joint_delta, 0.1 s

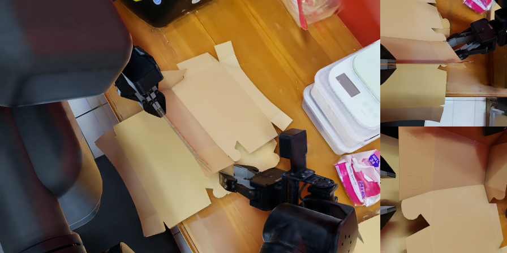R joints -13 -33 39 -96 -2 39 82, 281 -91 69, -43 68 -60, 84 6 -54, 39. L joints -26 61 -60 -157 51 70 7, 196 71 182, 18 -52 -84, -98 -19 -10, 2. Camera 108 -241 966, 15 30 -94, 89 -45 0

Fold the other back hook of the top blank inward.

R497508504486501515499502 L500500500500500500500498
